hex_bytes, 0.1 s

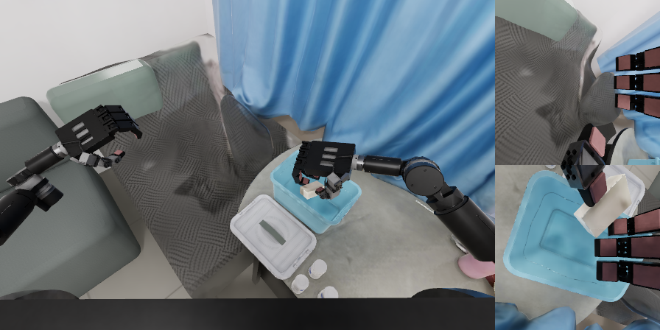R 233 686 445, -61 66 -44, -22 39 89, 29, tips -26 92 160, -24 140 167, -39 139 124, -37 158 98. L -441 635 587, 86 51 -10, -21 17 -96, 69, tips -26 -97 158, -16 -169 179, -22 -192 155, -23 -209 125. Base. Camera 917, 1 79 62, 100 -1 0

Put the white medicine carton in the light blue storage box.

7C27F27DE8297BB820C2A800800800800800800800800800800800800800800800800800800705800800800800800800800800800800800800800800800
